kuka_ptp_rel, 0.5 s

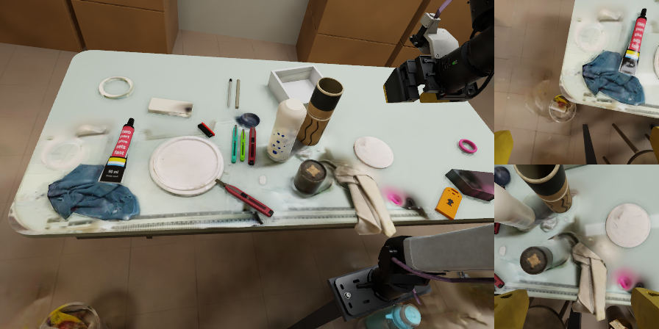R joints -18 74 90 -82 -6 -10, 257 -364 287, 42 -2 -91, -10 -99 -3, 71. L joints 13 76 98 -82 5 11, 277 346 323, 50 2 -86, 1 -100 -1, 94. Camera -54 94 609, 54 -28 -79, -29 -95 13

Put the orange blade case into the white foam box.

R: PTP_REL {A1 -14.17, A2 -5.04, A3 -13.00, A4 6.21, A5 -1.15, A6 -2.72}
R: GRIP(70.4)
